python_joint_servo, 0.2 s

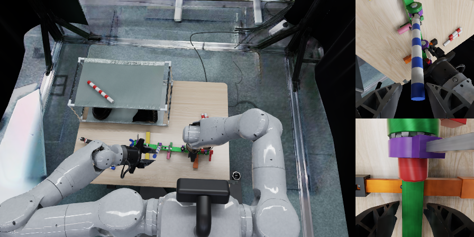R joints -1 -89 -51 -86 -92 -38 -6, 335 3 25, 0 1 -100, -100 6 0, 37. L joints 17 9 17 -128 176 17 32, 250 170 207, 19 -69 -70, 82 -29 50, 30. Camera -23 53 1304, 38 2 -92, 5 -100 0
right.servo_j([-0.014, -1.545, -0.896, -1.494, -1.601, -0.659, -0.098])
right.gripper.move(0.037)
left.servo_j([0.304, 0.160, 0.290, -2.240, 3.071, 0.301, 0.565])
left.gripper.move(0.030)

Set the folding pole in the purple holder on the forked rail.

right.servo_j([0.058, -1.517, -0.872, -1.569, -1.578, -0.688, -0.096])
right.gripper.move(0.038)
left.gripper.move(0.031)
